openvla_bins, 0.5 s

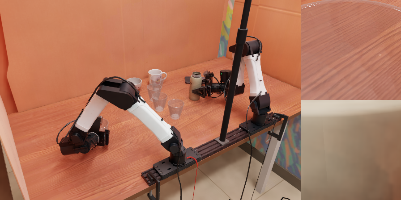R 265 -71 1484, -94 -1 33, 30 -48 82, 91. L -232 149 1187, 15 -18 97, 99 8 -14, 72. Camera 782, 0 -85 -52

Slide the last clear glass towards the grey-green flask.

128 128 128 128 128 128 255 169 127 141 129 137 132 182
